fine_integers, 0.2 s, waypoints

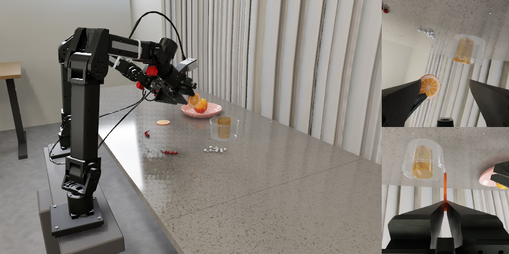R 422 8 175, 74 20 -65, -25 97 1, 3. L 412 94 123, 47 -81 -35, 79 56 -25, 73. Camera -31 -1004 457, 38 86 -34, 91 -41 0
42204,762,17548,-2866,22581,1429,341,41171,9419,12281,7729,18791,-8642,7303

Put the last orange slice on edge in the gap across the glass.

42204,766,17553,-2874,22567,1445,0,40902,11073,11262,6661,20668,-7887,7426
